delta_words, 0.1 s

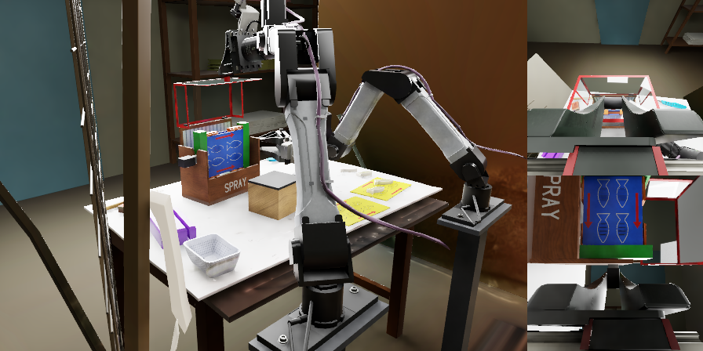R -26 307 1251, -99 0 -17, 1 -100 -1, 22. L -96 81 1148, -74 14 66, 67 0 74, 32. Camera 427, 0 31 95, 100 1 0

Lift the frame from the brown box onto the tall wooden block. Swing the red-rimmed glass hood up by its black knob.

R right 1 up 1 tipaway 0 close 14 L right 1 down 1 tipaway 0 open 24
